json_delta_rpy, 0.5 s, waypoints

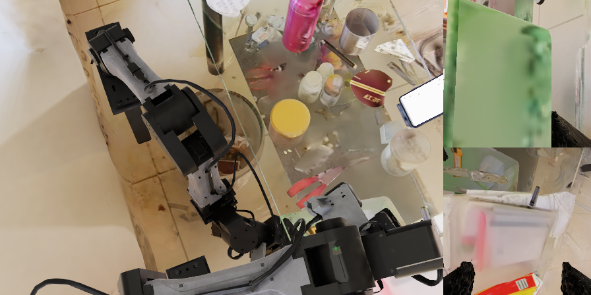R 277 -285 429, 46 13 -88, 86 18 48, 62. L 235 -213 46, 76 -49 -43, -51 -3 -86, 54. Camera 17 -329 1247, 12 31 -94, 94 -35 0

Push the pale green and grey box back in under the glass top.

{"left": {"position": {"x": 5.5, "y": -0.7, "z": -8.1}, "rotation": {"roll": -0.3, "pitch": 0.0, "yaw": -0.2}, "grip": 0.58}}
